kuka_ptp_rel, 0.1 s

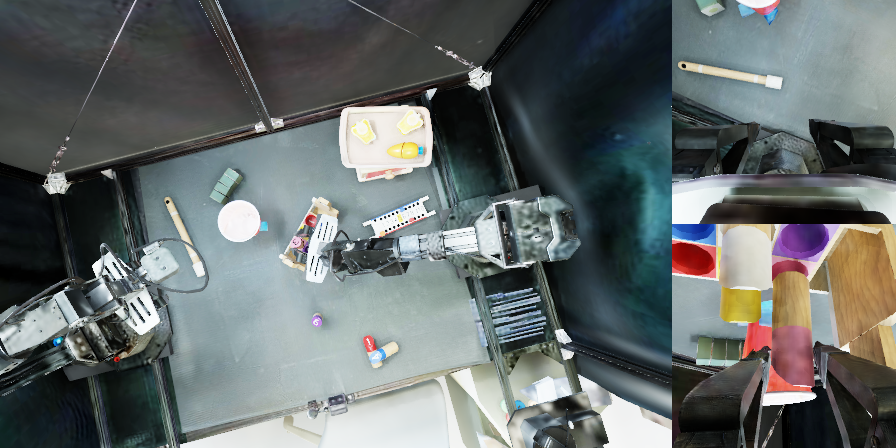R joints -7 8 26 -32 25 -131, 101 -2 102, 28 52 -81, -88 48 0, 25. L joints 19 -32 27 1 89 -5, 74 279 252, 4 -9 -100, -92 -39 0, 45. Camera 41 -83 1002, 9 -3 -100, -25 -97 0

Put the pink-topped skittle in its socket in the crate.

R: PTP_REL {A1 -0.01, A2 0.13, A3 0.00, A4 -0.06, A5 -0.04, A6 0.11}
R: GRIP(0.0)
L: GRIP(45.8)
